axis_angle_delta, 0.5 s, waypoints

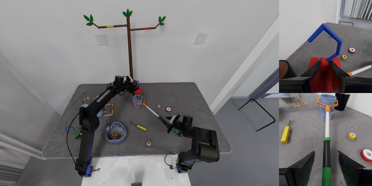R 312 -255 77, 64 63 -44, 73 -68 10, 46. L 531 -32 244, 43 -81 -41, -89 -45 -4, 16. Camera -125 -22 880, 68 -3 -73, -4 -100 1

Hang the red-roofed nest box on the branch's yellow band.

right position: 0.2 -0.8 -1.2; rotation: 0.87 0.50 0.04 6.2; gripper: 4.8
left position: 0.0 0.0 0.0; gripper: 0.0
